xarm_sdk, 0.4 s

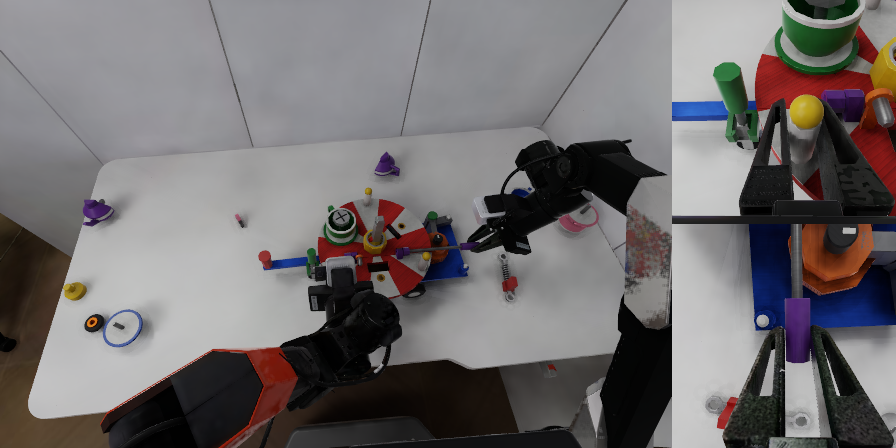R 354 -235 95, -1 52 -85, 100 1 0, 13. L 323 36 105, 95 1 -33, 2 -100 0, 14. Camera 73 61 688, 51 -5 -86, -9 -100 0
right.set_servo_cartesian([353.5, -235.2, 94.6, -179.7, -31.4, 90.4])
right.set_gripper_position(120)
left.set_servo_cartesian([322.8, 35.8, 105.4, -179.9, -71.0, 0.8])
left.set_gripper_position(124)

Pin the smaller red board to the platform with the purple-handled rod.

right.set_servo_cartesian([353.1, -222.4, 94.7, -179.8, -31.3, 91.1])
right.set_gripper_position(0)
left.set_servo_cartesian([322.9, 35.9, 105.4, -180.1, -71.0, 1.0])
left.set_gripper_position(0)
